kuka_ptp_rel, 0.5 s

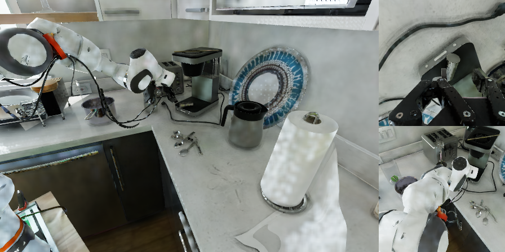R joints 32 32 -23 -97 22 164 33, 806 147 120, 62 7 -78, 45 79 42, 47. Camera 147 -557 527, 63 57 -53, 66 -75 -1

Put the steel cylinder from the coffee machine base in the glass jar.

PTP_REL {A1 -1.48, A2 7.61, A3 0.74, A4 6.69, A5 1.93, A6 0.68, A7 0.41}
